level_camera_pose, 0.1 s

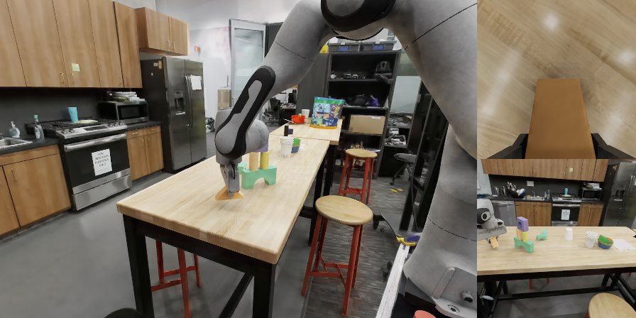R -26 350 756, 2 100 0, -20 0 98, 30. Camera 405, 0 29 96, 100 -2 0
R493588439502600500480500598030

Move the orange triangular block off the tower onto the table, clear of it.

R491592440499600500482500598029
